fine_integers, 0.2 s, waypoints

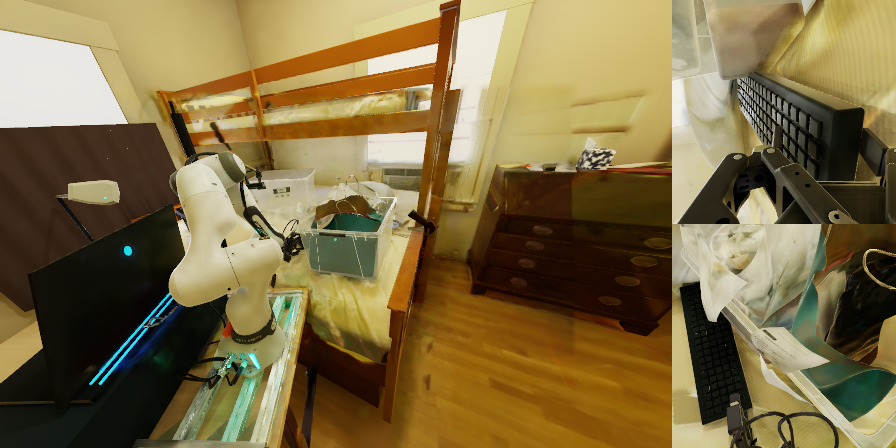R 608 -27 28, 68 -64 -37, -27 25 -93, 65. Camera -380 -303 661, 88 7 -46, 3 -100 -8
60813,-2735,2761,-9143,20940,-14309,6544

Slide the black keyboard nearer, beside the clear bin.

62055,-3694,2225,-9222,21243,-13914,6547
